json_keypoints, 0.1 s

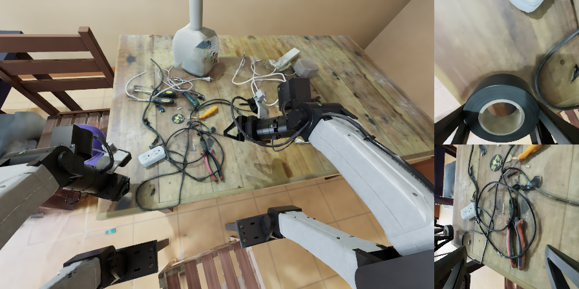R 277 -156 158, 38 57 -73, 10 -81 -58, 83. L 209 227 51, 8 -5 -100, -47 -89 0, 67. Camera 49 1 566, 43 -19 -88, -21 -97 11
{"right": {"points": [231.7, -224.8, 245.2, 272.2, -114.6, 188.0, 282.5, -197.9, 127.9]}, "left": {"points": [199.4, 233.4, 170.5, 189.3, 189.1, 51.3, 229.6, 265.8, 50.9]}}

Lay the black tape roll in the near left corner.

{"right": {"points": [221.5, -226.4, 244.0, 261.9, -128.0, 169.4, 283.6, -217.0, 130.3]}, "left": {"points": [194.9, 239.9, 149.7, 174.3, 205.1, 29.6, 214.9, 276.0, 29.8]}}
